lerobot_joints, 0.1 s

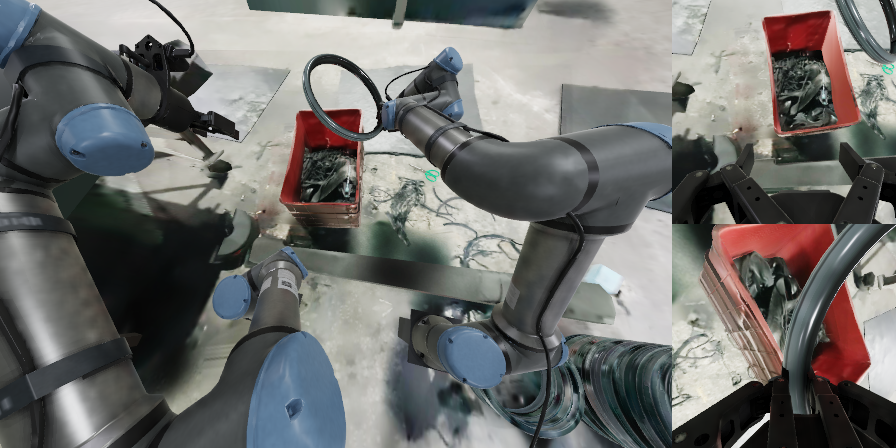R joints -68 -129 -73 -51 121 -136, 738 -9 527, 4 57 -82, 30 78 55, 17. L joints -45 -54 -110 -85 70 40, 377 370 786, 47 -1 -88, 1 -100 2, 88. Camera 50 -30 1125, 36 16 -92, 21 -97 -9
{"right_j1.pos": -68.2, "right_j2.pos": -129.2, "right_j3.pos": -72.7, "right_j4.pos": -51.4, "right_j5.pos": 120.7, "right_j6.pos": -136.4, "right_grip.pos": 20, "left_j1.pos": -44.9, "left_j2.pos": -54.5, "left_j3.pos": -110.1, "left_j4.pos": -84.8, "left_j5.pos": 70.3, "left_j6.pos": 39.9, "left_grip.pos": 100}

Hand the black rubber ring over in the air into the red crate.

{"right_j1.pos": -65.1, "right_j2.pos": -132.0, "right_j3.pos": -63.3, "right_j4.pos": -58.3, "right_j5.pos": 122.7, "right_j6.pos": -143.0, "right_grip.pos": 0, "left_j1.pos": -44.9, "left_j2.pos": -54.5, "left_j3.pos": -110.1, "left_j4.pos": -84.8, "left_j5.pos": 70.3, "left_j6.pos": 39.9, "left_grip.pos": 100}
